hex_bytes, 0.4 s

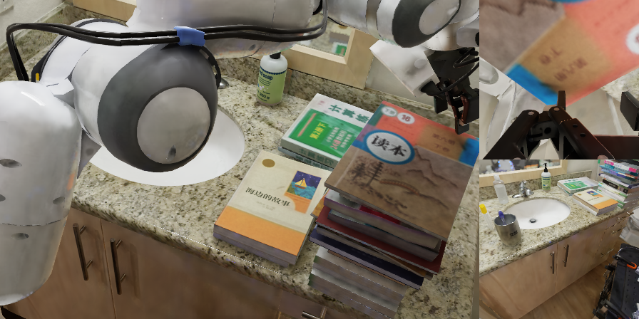R 402 530 697, 36 93 2, -26 8 96, 60. Camera 813, 6 68 73, 100 -8 0

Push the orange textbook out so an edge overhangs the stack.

8AF76B80980380780051A
